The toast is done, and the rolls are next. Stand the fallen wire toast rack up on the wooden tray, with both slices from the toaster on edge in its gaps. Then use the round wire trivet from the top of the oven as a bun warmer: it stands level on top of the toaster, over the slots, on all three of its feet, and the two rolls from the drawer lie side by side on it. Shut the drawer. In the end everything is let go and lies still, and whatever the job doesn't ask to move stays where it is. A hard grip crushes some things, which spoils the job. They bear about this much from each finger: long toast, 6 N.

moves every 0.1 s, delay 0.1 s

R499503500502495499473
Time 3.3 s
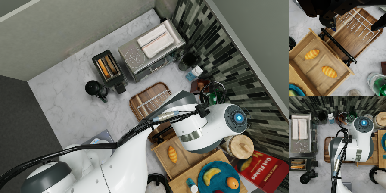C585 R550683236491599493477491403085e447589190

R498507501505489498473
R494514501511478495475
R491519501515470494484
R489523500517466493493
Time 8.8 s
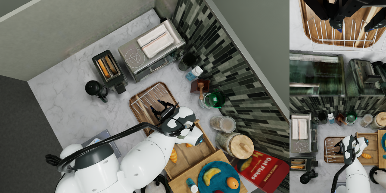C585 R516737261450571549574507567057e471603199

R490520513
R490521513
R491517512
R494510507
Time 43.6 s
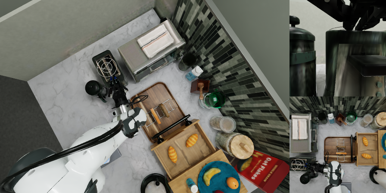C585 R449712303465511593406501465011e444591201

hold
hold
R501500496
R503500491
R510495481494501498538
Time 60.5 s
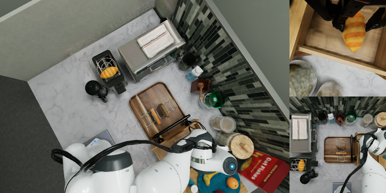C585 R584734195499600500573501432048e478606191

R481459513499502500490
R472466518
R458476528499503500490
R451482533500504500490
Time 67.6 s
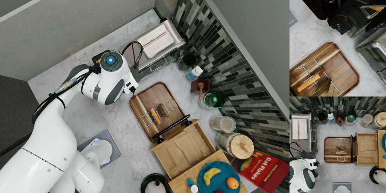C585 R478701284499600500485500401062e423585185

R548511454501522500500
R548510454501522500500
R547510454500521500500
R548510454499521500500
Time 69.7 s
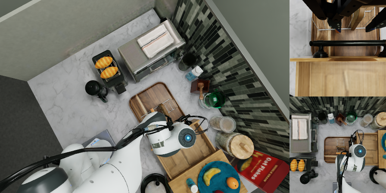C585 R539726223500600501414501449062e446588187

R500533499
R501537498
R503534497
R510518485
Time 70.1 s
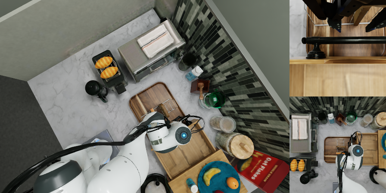C585 R539739222500600501414501449062e453591190

R517507473
R525499459
R529500452
R530501451
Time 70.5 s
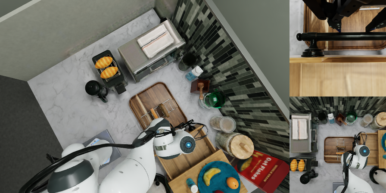C585 R547742210501600501414501449062e459593189

R529501452
R529501453
R529501453
R527501457
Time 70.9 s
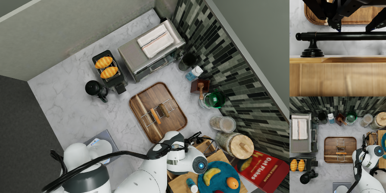C585 R559743190501600501414501449062e465596186

R524500462
R518500473
R514500480
R509501488
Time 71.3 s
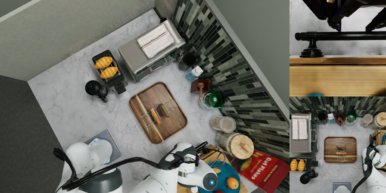C585 R567743175500600501414501449062e471599183

R506501491
R503500494
R503500496
R502500497
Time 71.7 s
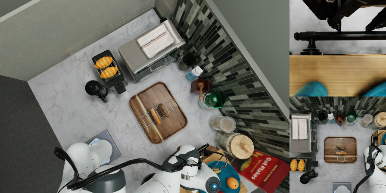C585 R569743172500600501414501449062e473600182

R502500497
R502500497
R502500497
R502500497
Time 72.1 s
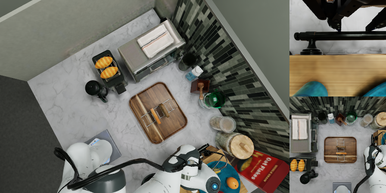C585 R569743172500600502414501449062e473600182

R502500497
R502500497
R502500497
R502500497
R502500497
R502500497
R502500497
R502500497
R499500501
R497500506
R491492516500500500522
R484483525500500501522
R482463526500500501520
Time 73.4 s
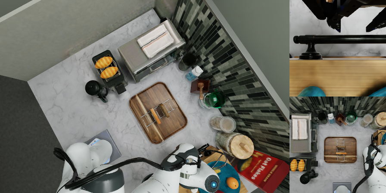C585 R568741176500600502414501448069e470599182

R484451520500500500512
R486449515
R486456515
R490473511
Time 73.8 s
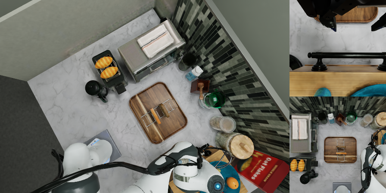C585 R563721184501600502415502448084e457592182

R493483507
R496494502
R497498502
R497500502
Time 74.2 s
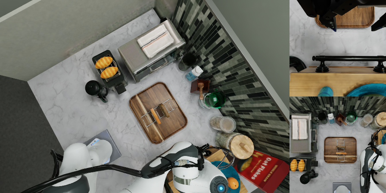C585 R562715186501600502415502448084e452590182

R497501502
R498500501
hold
hold
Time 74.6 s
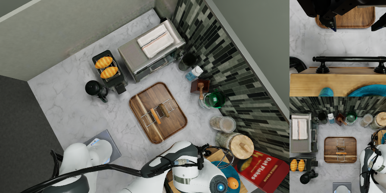C585 R561715187500600502414501448084e452590182

hold
hold
hold
hold
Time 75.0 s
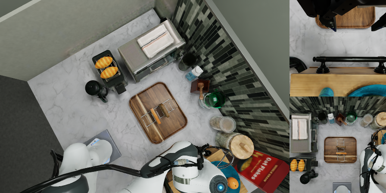C585 R561715187500600502414501448084e452590182

hold
hold
hold
hold
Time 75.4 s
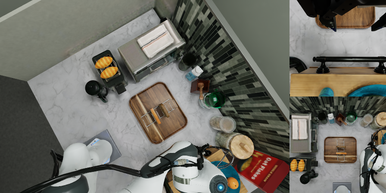C585 R561715187500600502414501448084e452590182

hold
hold
hold
hold
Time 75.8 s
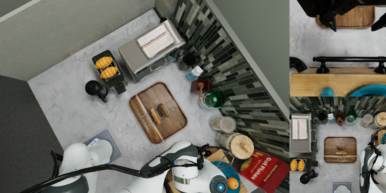C585 R561715187500600502414501448084e452590182

done
